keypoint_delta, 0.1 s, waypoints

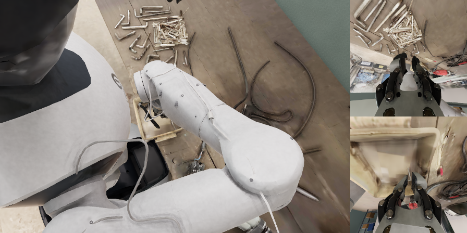R -15 732 261, 10 99 3, 95 -10 28, 10. L 5 602 644, -6 98 -18, 90 -3 -43, 12. Camera 775, 0 94 33, 100 0 0

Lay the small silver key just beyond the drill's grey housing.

R498508498507500502498501500 L499500501502500498502500498
